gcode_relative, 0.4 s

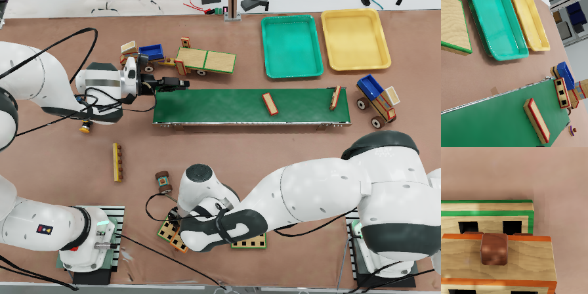R -28 167 63, -43 22 -87, -48 -88 1, 64. L 498 175 177, 19 -91 -37, -30 -41 86, 55. Camera -22 4 1024, 31 4 -95, 1 -100 -4

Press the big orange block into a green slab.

T1 G91 G1 X0.0 Y0.4 Z-1.0 A0.2 B-0.1 C0.2 S24.0
T2 G91 G1 X0.0 Y0.0 Z0.0 A0.0 B0.0 C0.0 S54.8
